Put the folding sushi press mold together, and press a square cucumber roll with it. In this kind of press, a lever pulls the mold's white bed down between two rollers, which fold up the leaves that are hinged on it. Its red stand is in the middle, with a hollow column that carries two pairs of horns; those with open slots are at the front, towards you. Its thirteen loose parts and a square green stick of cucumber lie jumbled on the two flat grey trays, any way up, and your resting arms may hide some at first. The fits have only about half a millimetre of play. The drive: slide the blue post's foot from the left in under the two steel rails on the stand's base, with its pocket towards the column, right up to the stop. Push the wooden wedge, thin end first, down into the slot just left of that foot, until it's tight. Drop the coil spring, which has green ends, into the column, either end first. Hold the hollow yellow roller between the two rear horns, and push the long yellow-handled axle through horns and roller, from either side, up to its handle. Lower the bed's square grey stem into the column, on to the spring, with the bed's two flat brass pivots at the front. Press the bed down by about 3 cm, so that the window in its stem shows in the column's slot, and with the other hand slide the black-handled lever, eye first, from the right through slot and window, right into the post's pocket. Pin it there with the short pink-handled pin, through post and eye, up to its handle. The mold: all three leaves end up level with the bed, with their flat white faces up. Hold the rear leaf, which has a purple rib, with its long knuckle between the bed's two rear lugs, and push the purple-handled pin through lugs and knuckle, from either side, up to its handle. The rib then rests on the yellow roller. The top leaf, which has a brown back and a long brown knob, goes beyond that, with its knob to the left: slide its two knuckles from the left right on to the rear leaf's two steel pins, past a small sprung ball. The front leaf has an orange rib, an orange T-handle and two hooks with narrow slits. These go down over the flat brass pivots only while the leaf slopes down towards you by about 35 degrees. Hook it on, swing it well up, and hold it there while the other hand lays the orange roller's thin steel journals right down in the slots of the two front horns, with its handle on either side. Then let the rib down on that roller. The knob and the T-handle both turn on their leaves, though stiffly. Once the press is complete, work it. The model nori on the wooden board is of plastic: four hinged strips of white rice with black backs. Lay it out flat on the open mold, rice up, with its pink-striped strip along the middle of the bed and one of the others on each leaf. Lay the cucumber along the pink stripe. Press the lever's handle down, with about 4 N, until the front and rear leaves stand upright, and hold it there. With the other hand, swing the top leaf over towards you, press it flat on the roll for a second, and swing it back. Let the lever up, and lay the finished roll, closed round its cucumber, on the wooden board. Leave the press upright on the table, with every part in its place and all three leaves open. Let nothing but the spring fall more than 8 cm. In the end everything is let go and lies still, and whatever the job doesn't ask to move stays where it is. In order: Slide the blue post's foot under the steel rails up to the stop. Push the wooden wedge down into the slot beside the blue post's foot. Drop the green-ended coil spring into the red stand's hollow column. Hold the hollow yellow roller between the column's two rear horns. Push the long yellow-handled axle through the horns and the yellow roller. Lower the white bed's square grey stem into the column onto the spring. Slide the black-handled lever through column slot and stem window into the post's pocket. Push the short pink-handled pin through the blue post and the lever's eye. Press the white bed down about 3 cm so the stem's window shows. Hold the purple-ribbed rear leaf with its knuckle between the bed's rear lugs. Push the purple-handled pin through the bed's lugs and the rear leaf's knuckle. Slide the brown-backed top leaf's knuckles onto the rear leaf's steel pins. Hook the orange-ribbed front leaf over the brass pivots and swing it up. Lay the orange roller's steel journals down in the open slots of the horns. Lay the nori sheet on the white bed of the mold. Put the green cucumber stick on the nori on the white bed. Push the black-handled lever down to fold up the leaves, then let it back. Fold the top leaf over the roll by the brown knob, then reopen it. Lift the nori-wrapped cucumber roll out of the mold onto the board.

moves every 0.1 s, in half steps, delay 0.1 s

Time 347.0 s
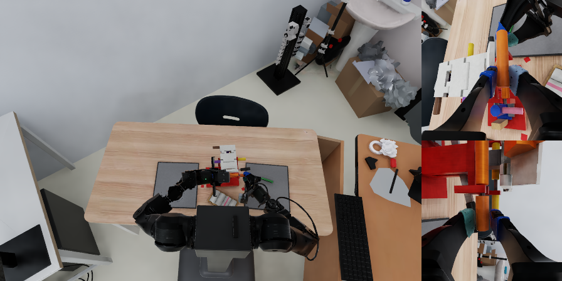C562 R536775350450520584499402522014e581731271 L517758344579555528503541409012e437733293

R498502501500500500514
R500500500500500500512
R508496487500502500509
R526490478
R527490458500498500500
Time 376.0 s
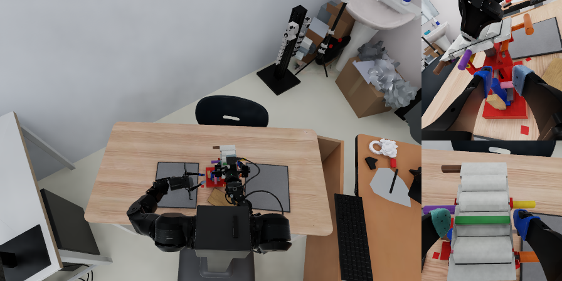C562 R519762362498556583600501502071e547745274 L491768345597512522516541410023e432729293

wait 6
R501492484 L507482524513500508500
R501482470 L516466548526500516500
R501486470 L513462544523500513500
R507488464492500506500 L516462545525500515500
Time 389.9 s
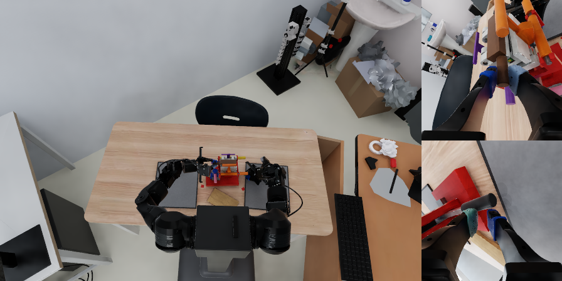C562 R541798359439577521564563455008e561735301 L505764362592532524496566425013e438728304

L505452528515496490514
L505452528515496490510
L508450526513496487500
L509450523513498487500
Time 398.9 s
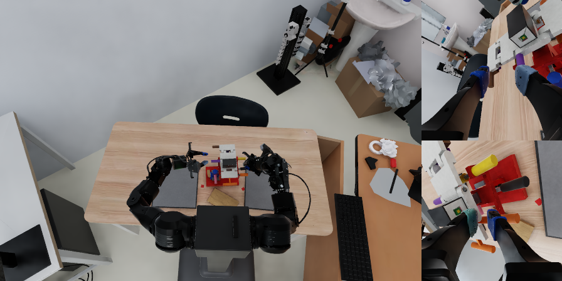C562 R537764359450581530574558465008e568736291 L494755364593526528501571429029e433724302

R472476488523488470540
R468480485521490471540
R469480487522490473539
R469482487522488473527
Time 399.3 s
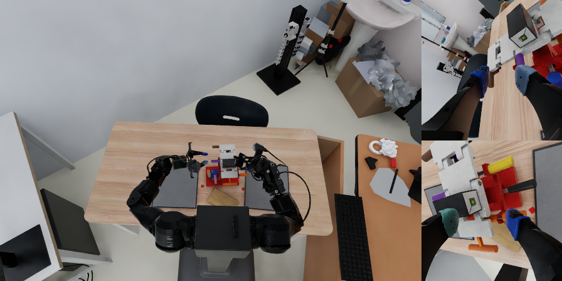C562 R532758358466585541586546478060e570736290 L494755364593526528501571429029e433724302

R468484488522490473511
R459484487522490475500
R459486487522488475500
R459490487520488476500
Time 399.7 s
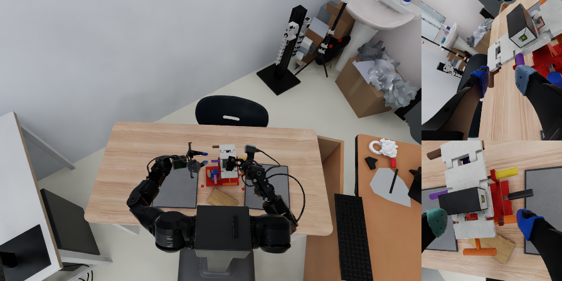C562 R529755357482582554595528489079e566738289 L494755364593526528501571429029e433724302

R460496484520490476500e467516487
R460500484520490476500
R460504484519488475500
R473502489511492485500e469514480
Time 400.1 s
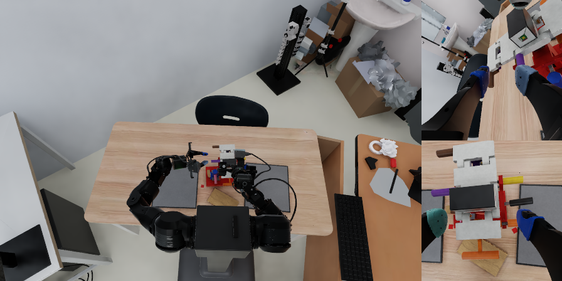C562 R523754355495575566600509497079e561741287 L494755364593526528501571429029e433724302

R479510495504494495500e464516476
R489514502503498498500
R493518505502498496500
R493518505501498494500
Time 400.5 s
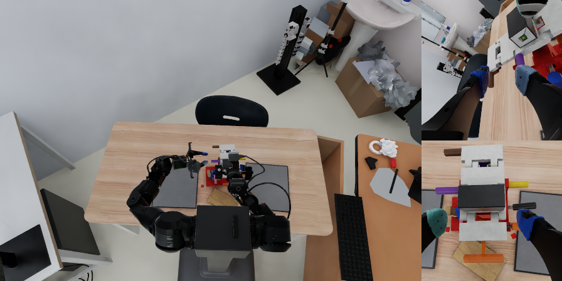C562 R520755355497571570600504501079e556743284 L494755364593526528501571429029e433724302

R491516504501498494500e461510475
R488516503502496496500e455512470
R490516500500500500500
R497510499
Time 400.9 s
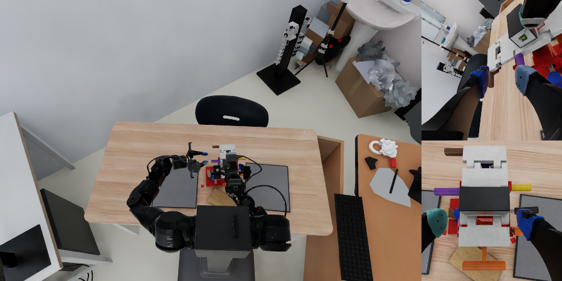C562 R519757356498570571600500503079e551744281 L494755364593526528501571429029e433724302

R494504499
R494502499
R496502498
R496502498
R496502498
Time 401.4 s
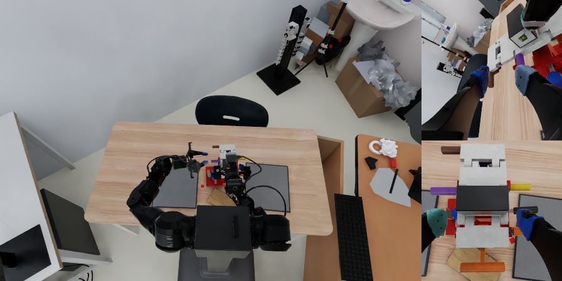C562 R519758356499570571600499502079e551744280 L494755364593526528501571429029e433724302

hold
hold
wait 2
R500512514
R501522530
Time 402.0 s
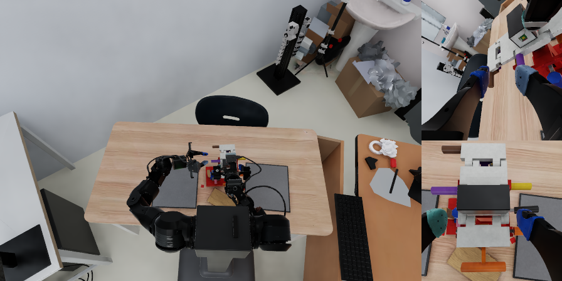C562 R519759356499570571600499502079e550744280 L494755364593526528501571429029e433724302

R501524530
R505516528e483500507
R502514521e484502501
R500512514
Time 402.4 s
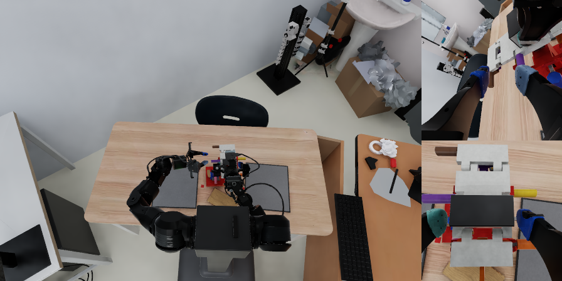C562 R519763361499570571600499503079e549744282 L494755364593526528501571429029e433724302

R503506508500500500460
R501500504500500500460
R502480503502500499460
R502466503502500499460
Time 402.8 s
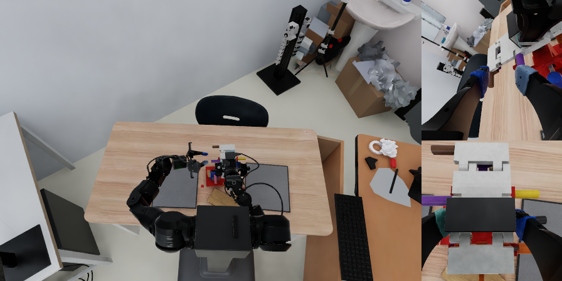C562 R519765362499571571600499503064e548745282 L494755364593526528501571429029e433724302

R501444504504500499460
R500426507507500500460
R498446508507500503490
R496472508507498503490
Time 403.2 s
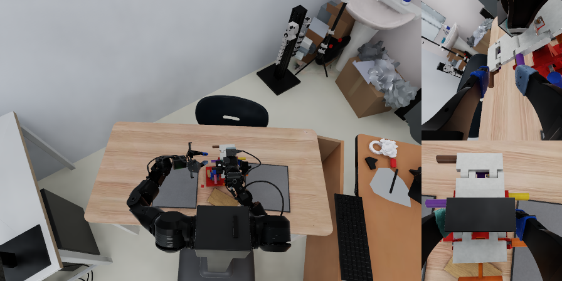C562 R520757362500571570600498502064e548744285 L494755364593526528501571429029e433724302

R498490504
R499492503
R499492503
R499492503
R499494503
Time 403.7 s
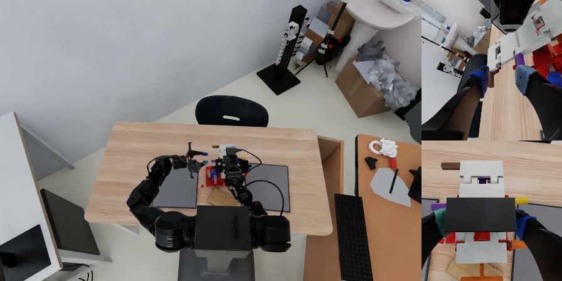C562 R519755362500570571600498502064e548744286 L494755364593526528501571429029e433724302

R499496503
R501496502
hold
hold
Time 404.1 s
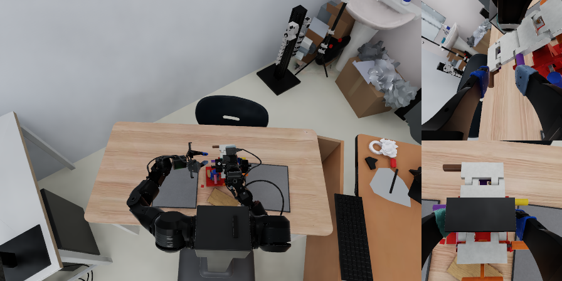C562 R519755362499570572600499502064e548744285 L494755364593526528501571429029e433724302

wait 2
R518508483500494500490
R535514466499486498490
R547522456496486498490
R547520456497486499490
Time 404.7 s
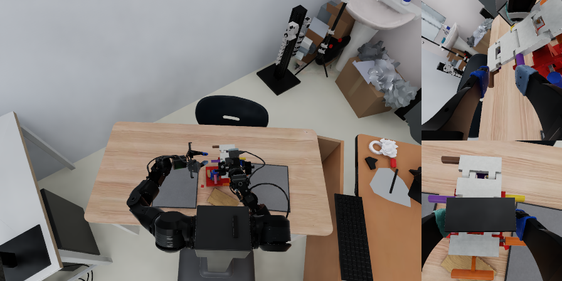C562 R523756359494570571600499510064e553744281 L494755364593526528501571429029e433724302

R547520451500482500490
R550522446500480500490
R553524442499478498490
R537516462498488497490
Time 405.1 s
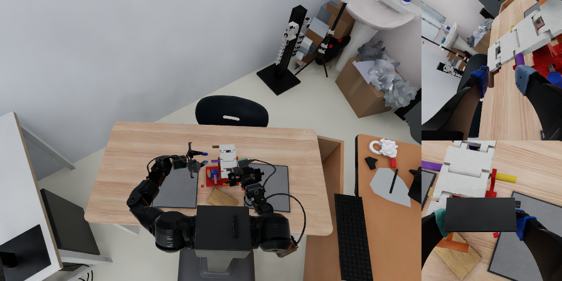C562 R531759349482569570597500525064e565740269 L494755364593526528501571429029e433724302

R531524460498484497490
R527528450500474500490
R535536449496478498490
R522544454496476498490
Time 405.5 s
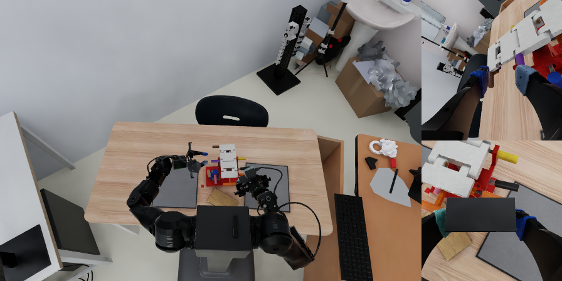C562 R536763341472569567592499540064e575733259 L494755364593526528501571429029e433724302

R512556450498470497490
R509548460493480497490
R492548471495480496490
R473552475499472498490
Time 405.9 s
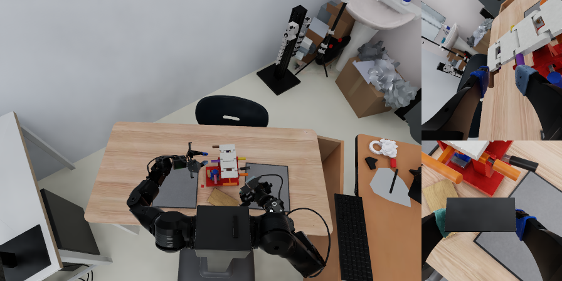C562 R537771333461569560583499555064e580727255 L494755364593526528501571429029e433724302

R475548474496478498490
R469544483497482499490
R454546490498478501490
R442554486497476502490
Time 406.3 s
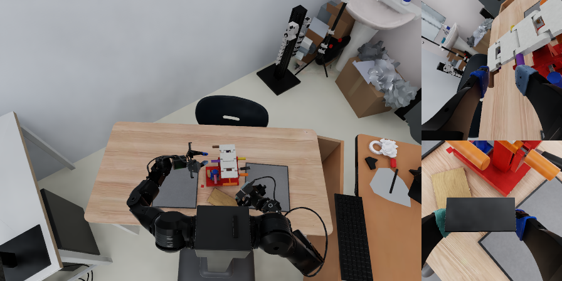C562 R531779330452570553572498569064e579729257 L494755364593526528501571429029e433724302

R466534492498486501490
R462532494498488501490
R450540498499482498490
R439544493497480502490
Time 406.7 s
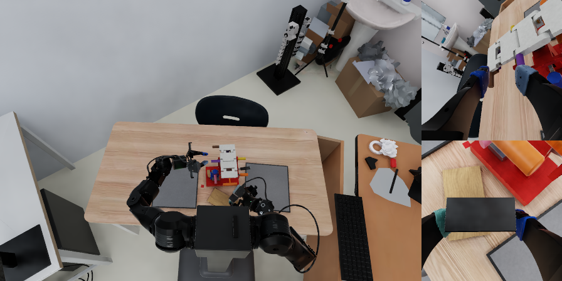C562 R523787328446570546563497578064e575734261 L494755364593526528501571429029e433724302

R461532495498488501490
R472530498497492499490
R472528498497490499490
R470524499498490501490
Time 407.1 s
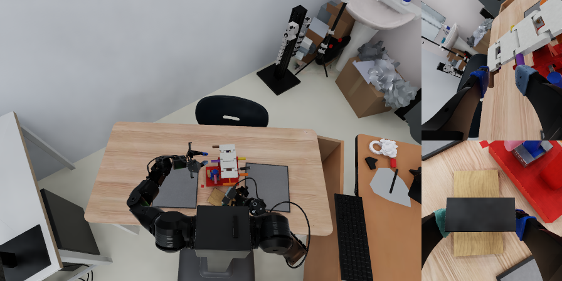C562 R515793328442571540555498583064e571738265 L494755364593526528501571429029e433724302

R476522497500494500490
R481516496
R489516495
R496516501e501502512
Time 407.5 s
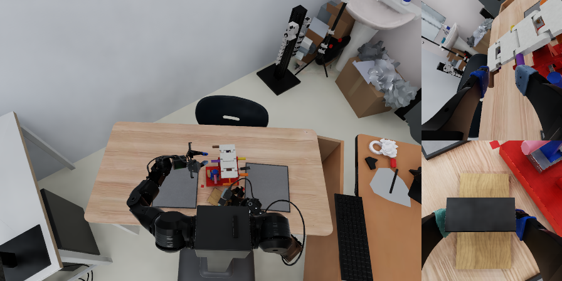C562 R511796327440570538551498586064e568739268 L494755364593526528501571429029e433724302

R500520500e501502512
R499518498
R503520498
R502516499
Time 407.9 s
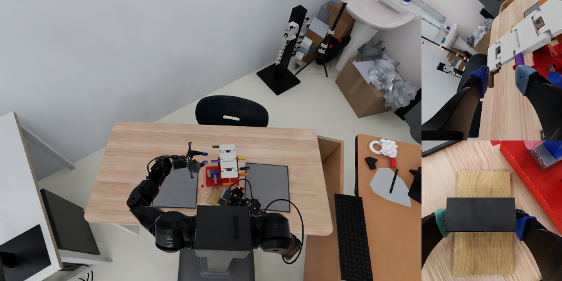C562 R511799328440570538552498586064e568740269 L494755364593526528501571429029e433724302

R497508499
R497504499
R496502498
R496502498
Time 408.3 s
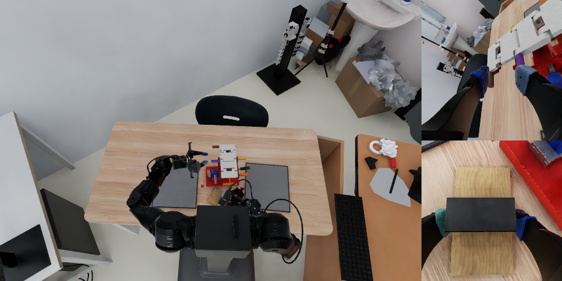C562 R511800328440571538552498586064e567740270 L494755364593526528501571429029e433724302

R496502498
R496502498
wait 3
R499506498
R499512498
R498512501
